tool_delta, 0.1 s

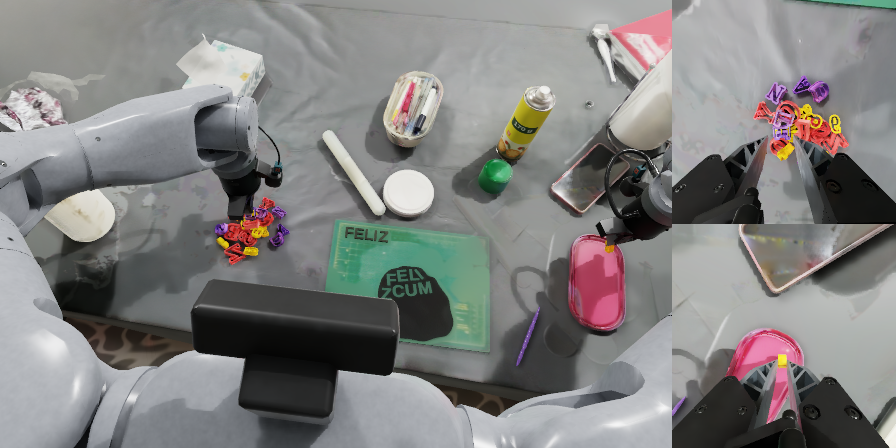R 511 821 350, 1 100 0, 98 -1 20, 8. L -169 818 425, 0 100 0, -6 0 -100, 30. Camera 864, 0 90 43, 100 0 0

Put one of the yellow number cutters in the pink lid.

R499501507500500500499 L501501509500500500499
